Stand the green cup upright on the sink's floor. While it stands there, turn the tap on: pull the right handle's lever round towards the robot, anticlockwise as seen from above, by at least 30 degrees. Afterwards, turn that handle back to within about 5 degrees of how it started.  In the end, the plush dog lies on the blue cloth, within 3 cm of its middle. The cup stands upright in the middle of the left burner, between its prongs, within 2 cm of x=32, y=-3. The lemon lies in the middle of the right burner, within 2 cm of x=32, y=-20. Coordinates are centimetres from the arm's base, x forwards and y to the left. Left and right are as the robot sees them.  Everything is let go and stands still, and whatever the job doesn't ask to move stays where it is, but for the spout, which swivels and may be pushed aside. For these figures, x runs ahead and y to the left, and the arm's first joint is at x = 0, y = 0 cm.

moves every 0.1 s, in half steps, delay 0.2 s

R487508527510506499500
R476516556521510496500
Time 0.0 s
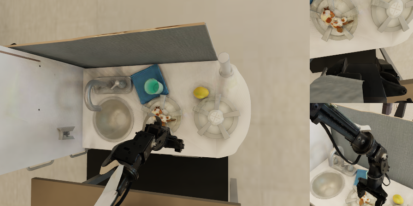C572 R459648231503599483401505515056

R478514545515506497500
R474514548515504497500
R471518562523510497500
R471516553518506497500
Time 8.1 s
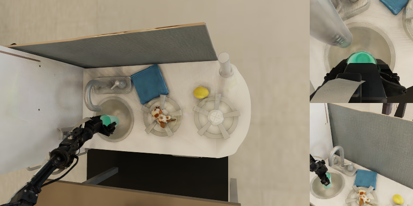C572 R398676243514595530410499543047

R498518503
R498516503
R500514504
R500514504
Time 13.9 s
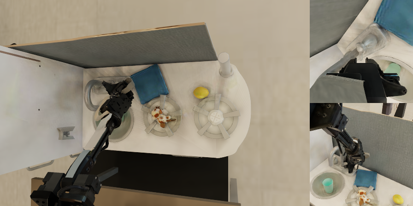C572 R407666269442577525446440559021

hold
hold
hold
hold
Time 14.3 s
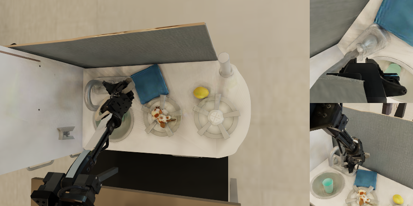C572 R407665269442577526446439559021

hold
R492510502
R485516505501500498500
R483520506
R487512506
R486508504
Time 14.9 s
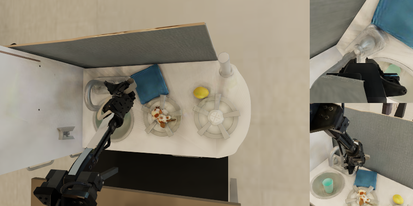C572 R407668270442577526448440560021

R488508505
R485510505
R485512505
R486512504
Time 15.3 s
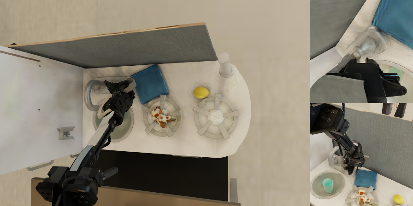C572 R405670270442577526448440560021

R489506503501498498479
R494500503501498498479
R496502500499500497492
R498504499499500497493
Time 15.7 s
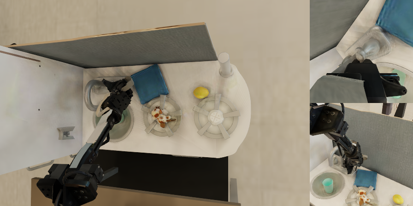C572 R403671271441576526447439559008

R501502498501500498493
R499504497498500499493
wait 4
R503500495500486500493
R509502489497472501493
R512502488498464499493
R512502488500462500493
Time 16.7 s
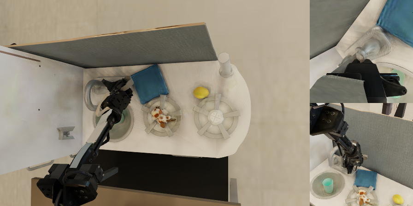C572 R404671271440577522442439555008

R511502490500460500493
R511502490497458501493
R511502490497458501493
R512502491499460502493
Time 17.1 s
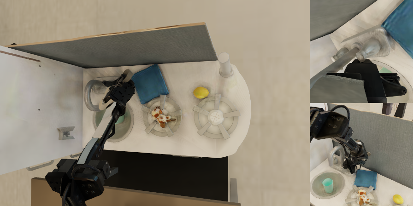C572 R405671270436577505429440537008

R511502493499460502493
R511502493497460501493
R508502495500478500493
R503504495500492500493
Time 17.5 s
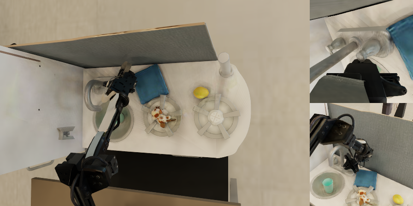C572 R406671268438577486422440515008

R503502495
R502500497
R503500495
R502500497
hold
R502502497
hold
R497494505500516500493
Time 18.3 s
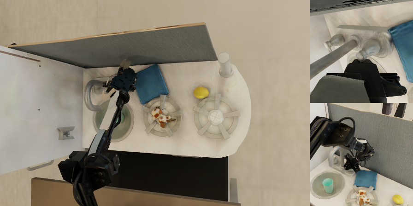C572 R407671268438577485422440514008

R493488512502532501493
R488488509503536502493
R486490508502534501493
R490492506502524501493
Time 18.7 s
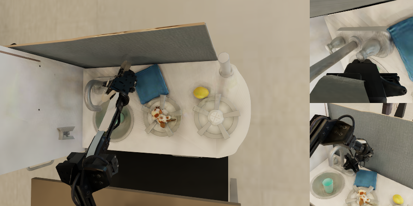C572 R406671269437577493424440524008

R491492507503528499493
R492492509503538499493
R494490510502540501493
R494490510500540500493
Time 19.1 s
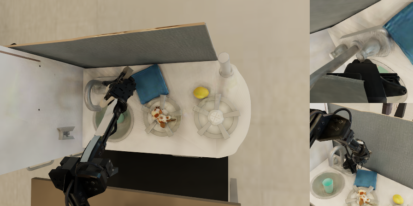C572 R405671270437577508431440540008

R494492510500540500493
R494492510502540501493
R496492507502524501493
R498490503500508500493
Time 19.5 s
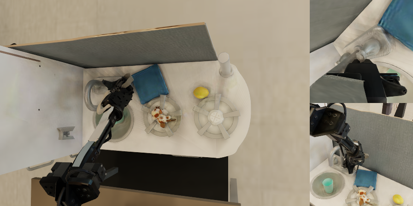C572 R403671271441577524445439557008

R500492504
R501494503
R501492503
R500492504
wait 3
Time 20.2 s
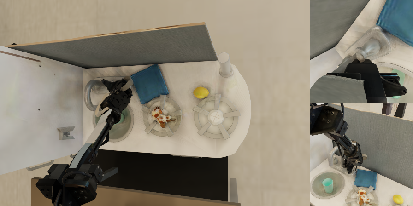C572 R403671271442577526446440559008

R500500500500500500514
R500500500502500501513
R500500500502500501509
R500496504
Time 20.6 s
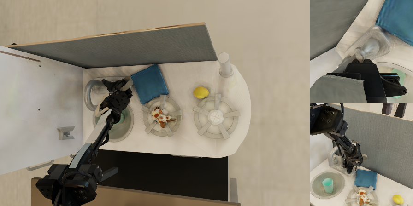C572 R403671271442577526447440560018

R501498503
R498498503
R519474491500498500500
R544452477497496501500
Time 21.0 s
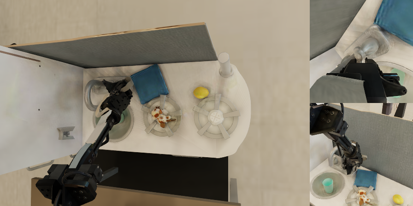C572 R403671271442577526447440560019

R543458479504484493505
R541476485508474486505
R533492480507468483508
R528496480507468483506
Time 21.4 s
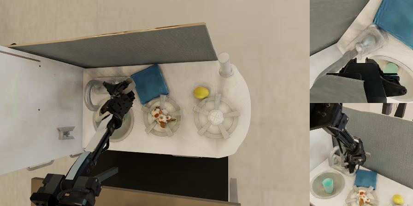C572 R410664268443579523439441554023

R531496479506468485508
R531498479506468485506
R533498480507470483508
R531496479506470482506
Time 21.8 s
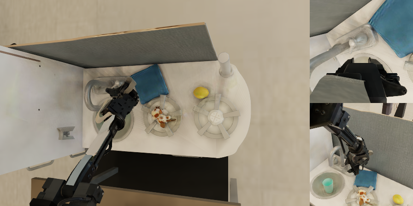C572 R415664264448584515423447534033

R530496481505470484508
R530498481506468485506
R532498484508470482508
R534500485509472480506
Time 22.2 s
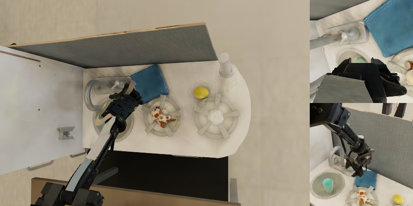C572 R421664261456589509411455512043

R534500485510470483500
R533500483508470482500
R533500483507470481500
R532500482506470482500
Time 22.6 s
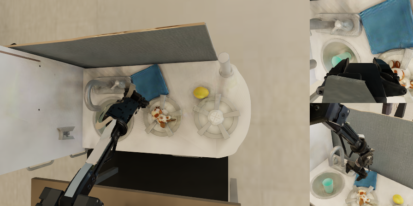C572 R426664257466594506406467490049

R532500482507470483500
R533502480507470483500
R533502483507470483500
R532502482506470482500
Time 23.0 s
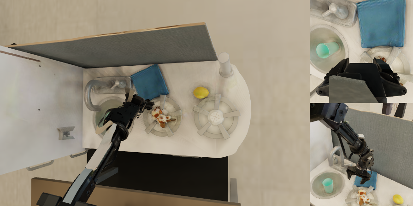C572 R432664254476597505408479468049

R521502487504482489500
R517500491503484490505
R520500489504480489505
R521500487504480489500
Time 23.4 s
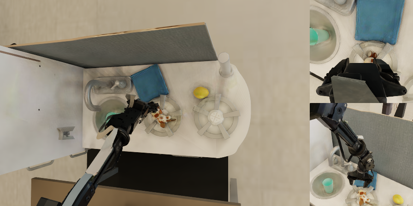C572 R436665252484599506413488453051

R514500492502490492500
R511500493501490494500
R515500490502486492500
R518500490503484490500
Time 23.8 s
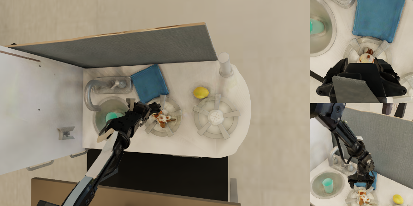C572 R439665250488599507417494444053

R518502490503484490500
R513500494503488495500
R508500495
R506498497
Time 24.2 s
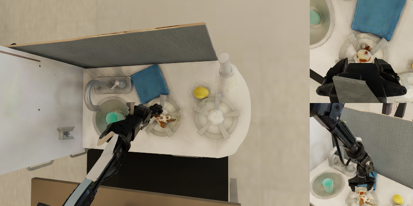C572 R441666249493599508423500436053

R504498498
R503498499
R505500499
hold
hold
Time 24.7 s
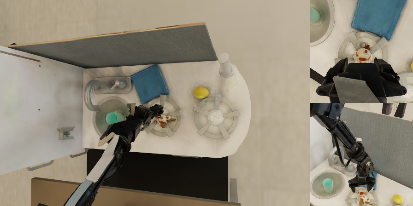C572 R441666249493599509423500436053

hold
hold
R494518503
R489536507499502502500
R488540509
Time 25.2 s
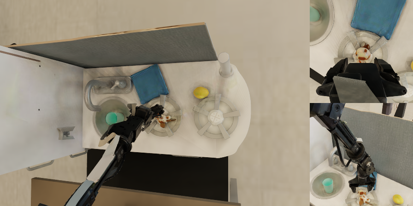C572 R442666249493599510423501436053

R492546502
R492542505
R491542504
R492526502499502502460
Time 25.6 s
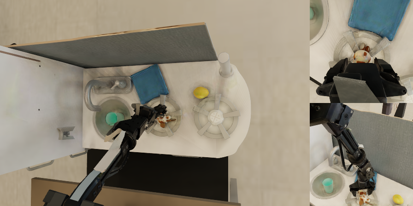C572 R442674249494599509423501436053

R492512505499502502460
R492508502499502502460
R494506503500502500472
R495506501500500500472
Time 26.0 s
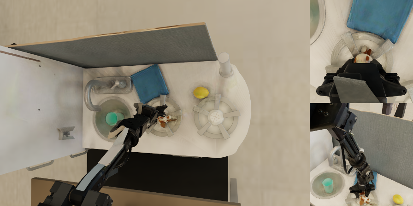C572 R442676249494599508423501436028

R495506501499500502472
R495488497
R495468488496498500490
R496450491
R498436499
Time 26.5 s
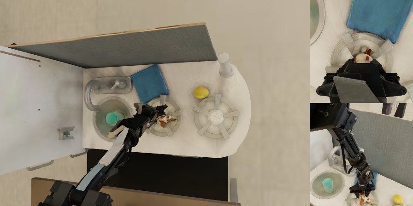C572 R441676249493599508423500436028

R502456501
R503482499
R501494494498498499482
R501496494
